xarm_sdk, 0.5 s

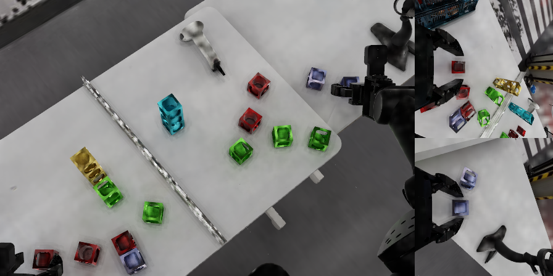R 364 -702 -25, 43 -36 -83, -64 -77 0, 67. L 499 236 74, 43 -38 -82, -66 -75 0, 73. Camera 153 16 1167, 28 -23 -93, -64 -77 0
right.set_servo_cartesian([364.0, -701.8, -25.2, -180.0, -34.0, -39.5])
right.set_gripper_position(594)
left.set_servo_cartesian([499.5, 236.2, 74.5, -179.8, -35.0, -41.4])
left.set_gripper_position(645)

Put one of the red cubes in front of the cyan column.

right.set_servo_cartesian([355.4, -681.8, 17.6, -179.7, -34.7, -37.3])
right.set_gripper_position(602)
left.set_servo_cartesian([499.4, 236.2, 74.7, -179.8, -35.0, -41.4])
left.set_gripper_position(651)
